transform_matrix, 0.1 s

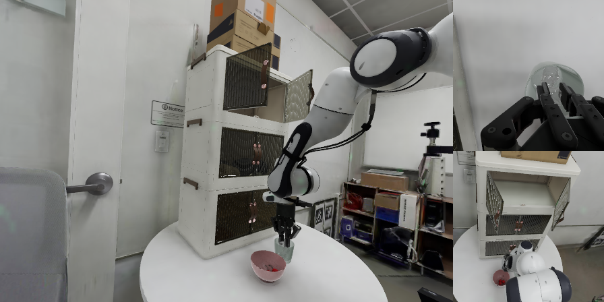R 591 -61 72, -2 -3 -100, -100 2 2, 21. Camera 148 564 442, 82 -57 -2, -57 -82 7
matrix: -0.016 -1.000 -0.025 0.591 -1.000 0.016 -0.025 -0.061 0.026 0.024 -0.999 0.072; gripper: 0.021

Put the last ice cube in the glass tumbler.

matrix: -0.005 -1.000 -0.004 0.592 -1.000 0.005 -0.001 -0.060 0.001 0.004 -1.000 0.067; gripper: 0.004
